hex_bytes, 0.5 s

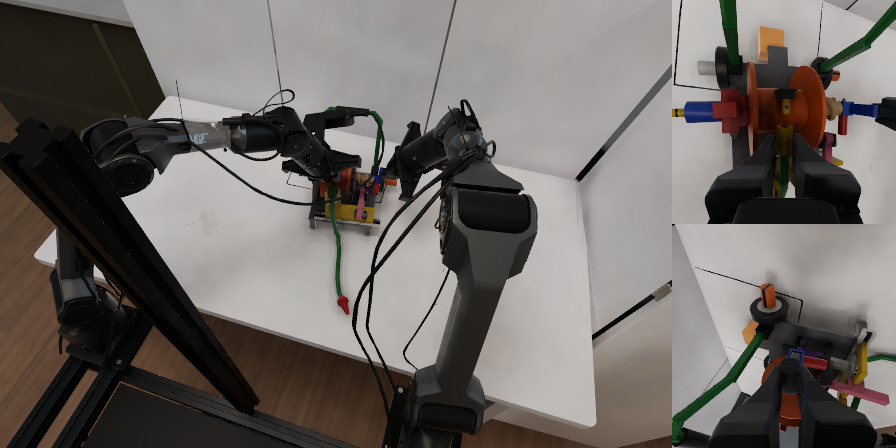R 121 655 596, -37 85 38, -15 34 -93, 15. L -6 659 589, 35 88 33, 94 -30 -19, 14. Camera 799, 0 82 57, 100 0 0

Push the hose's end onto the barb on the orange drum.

7FE7FA7FD800802804FFF81F7F18148017FB7FEFFF
